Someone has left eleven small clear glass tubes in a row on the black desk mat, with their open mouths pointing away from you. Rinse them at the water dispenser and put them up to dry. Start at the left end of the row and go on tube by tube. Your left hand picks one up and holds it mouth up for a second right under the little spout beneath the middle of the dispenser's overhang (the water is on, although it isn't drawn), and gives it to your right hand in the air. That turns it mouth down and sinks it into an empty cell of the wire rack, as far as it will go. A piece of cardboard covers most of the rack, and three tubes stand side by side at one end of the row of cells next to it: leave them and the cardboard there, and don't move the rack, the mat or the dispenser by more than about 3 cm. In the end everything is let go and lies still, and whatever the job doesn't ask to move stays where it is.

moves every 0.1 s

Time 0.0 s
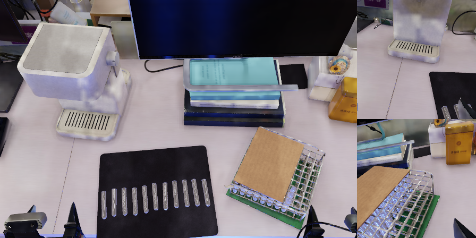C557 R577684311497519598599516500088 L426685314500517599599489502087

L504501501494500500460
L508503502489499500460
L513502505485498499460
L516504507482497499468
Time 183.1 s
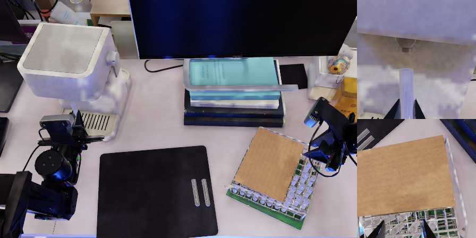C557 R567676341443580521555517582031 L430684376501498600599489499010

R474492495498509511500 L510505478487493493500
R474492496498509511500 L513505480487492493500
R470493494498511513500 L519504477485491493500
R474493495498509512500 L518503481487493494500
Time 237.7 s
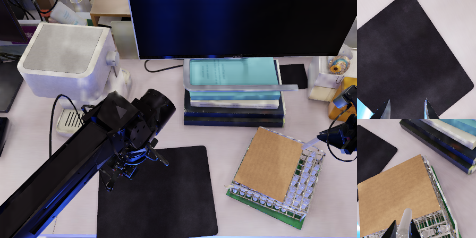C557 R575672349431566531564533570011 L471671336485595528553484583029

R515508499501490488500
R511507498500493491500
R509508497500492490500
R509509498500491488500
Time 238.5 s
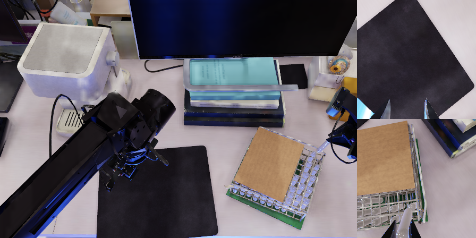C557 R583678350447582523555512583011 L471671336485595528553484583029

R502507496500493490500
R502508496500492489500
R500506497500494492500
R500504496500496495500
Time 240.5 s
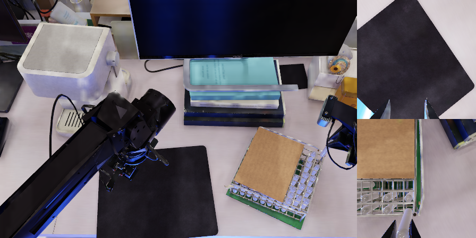C557 R583682349459589518544502590010 L471671336485595528553484583029

R500504501
R500506502
R500508502
R500508502
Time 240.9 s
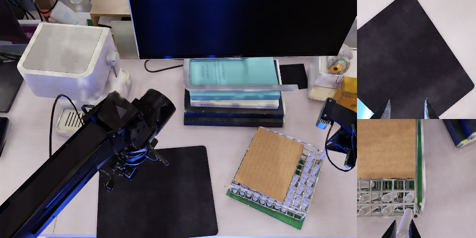C557 R583685349458589518544503590010 L471671336485595528553484583029

R500506502
R500506502
R501508502
R501506502
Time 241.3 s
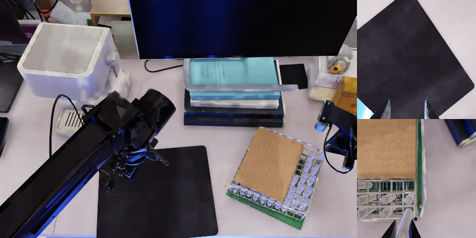C557 R583687349458589518544503590010 L471671336485595528553484583029

R501503502
R500501502
R500501502
R501501502
hold
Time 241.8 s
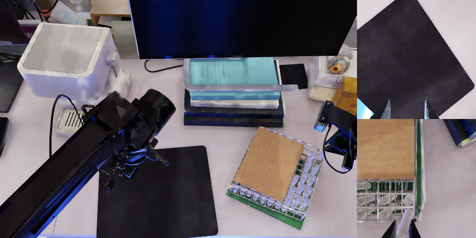C557 R583687349458589519544502590010 L471671336485595528553484583029

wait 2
R501505500
R501510500
R500514500
R500516500
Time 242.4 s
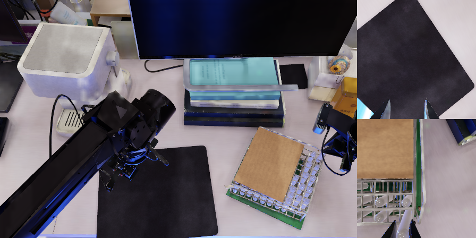C557 R583691349458589519545502589010 L471671336485595528553484583029

R500518500
R501518500
R501515501
R500511501
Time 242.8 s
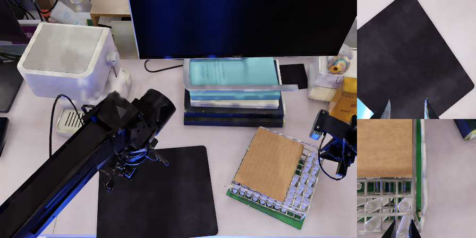C557 R583697349458589519545502589010 L471671336485595528553484583029

R500508500
R500505500
R501503500499500499514
R500502500499500499508
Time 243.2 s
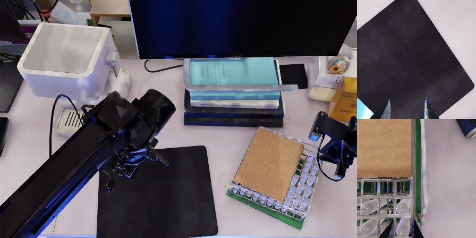C557 R583698349459589519545502589017 L471671336485595528553484583029

hold
hold
hold
hold
R500497499
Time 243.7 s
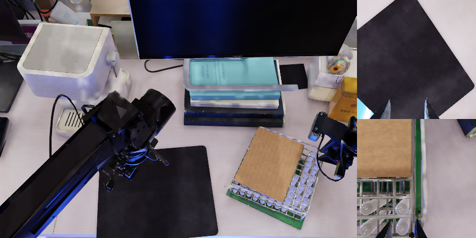C557 R583698349459589518545502589019 L471671336485595528553484583029

R500493499
R500483499
R500475499
R500469499
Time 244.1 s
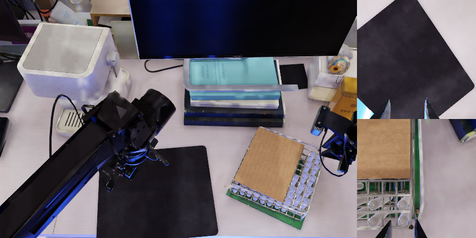C557 R583692350459590518545502589019 L471671336485595528553484583029

R500467498
R500471497
R499476496
R499484496
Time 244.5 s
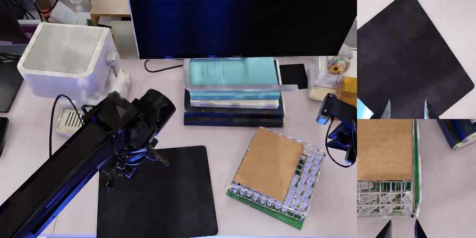C557 R583681350459589518545502589019 L471671336485595528553484583029

R500489497
R500494498
R500498499
hold
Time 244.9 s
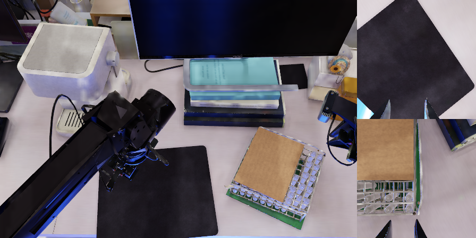C557 R583679350459589518545502589019 L471671336485595528553484583029

hold
hold
hold
hold
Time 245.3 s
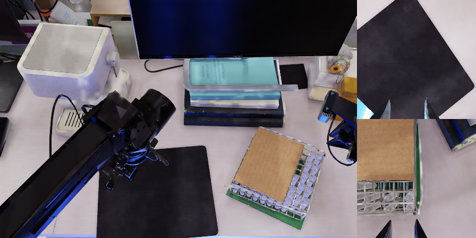C557 R583679350459589518545502589019 L471671336485595528553484583029

hold
hold
hold
hold
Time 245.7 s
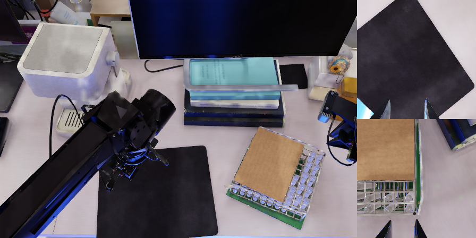C557 R583679349459589518545502589019 L471671336485595528553484583029

hold
hold
hold
hold
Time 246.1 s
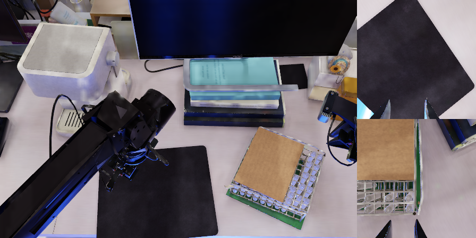C557 R583679349459589518545502589019 L471671336485595528553484583029

done
